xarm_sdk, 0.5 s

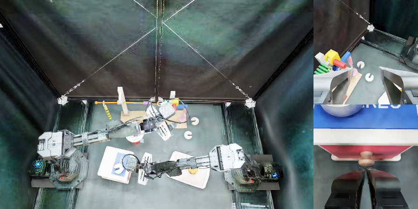R 0 104 52, 11 55 -83, 98 -19 0, 0. L 156 -68 371, 43 -70 -57, -86 -52 -1, 41. Camera -210 14 1242, 45 -1 -89, 1 -100 2
right.set_servo_cartesian([-0.3, 104.0, 51.6, 179.8, -34.0, 79.0])
right.set_gripper_position(0)
left.set_servo_cartesian([156.4, -68.0, 370.7, -179.1, -55.1, -59.7])
left.set_gripper_position(538)

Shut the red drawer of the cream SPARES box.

right.set_servo_cartesian([2.4, 109.2, 51.6, 180.0, -34.3, 78.9])
left.set_servo_cartesian([156.4, -68.0, 370.7, -179.0, -55.1, -59.6])
left.set_gripper_position(537)
